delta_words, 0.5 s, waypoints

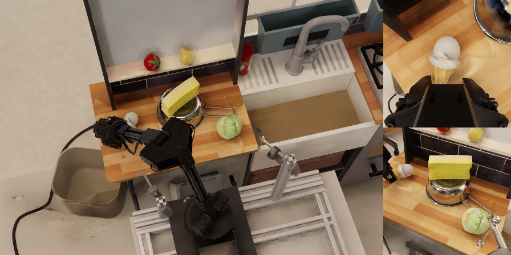R -172 1327 613, 14 93 34, 94 -2 -34, 41. Camera 1360, 0 90 43, 100 0 0

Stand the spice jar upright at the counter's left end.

R right 72 up 72 near 36 tipaway 1 cw 14 tipleft 9 open 8
